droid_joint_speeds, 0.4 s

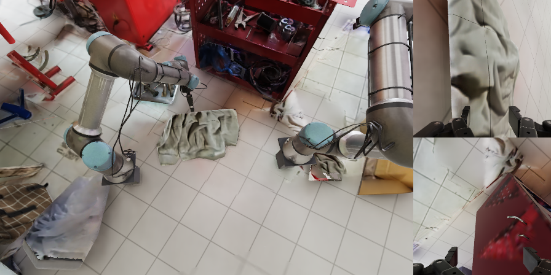R joints -108 -66 -107 -69 99 -17, 376 -688 622, 49 1 -87, -2 100 0, 88. L joints 46 -41 90 -105 -127 -127, 370 69 113, -74 -13 -66, -66 -2 75, 55. Camera -309 30 1194, 40 -3 -92, -10 -99 -1

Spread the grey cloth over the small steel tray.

[0.00, 0.00, 0.00, 0.00, 0.00, 0.00, 0.00, 0.02, 0.04, -0.08, 0.07, 0.01, 0.03, 0.26]
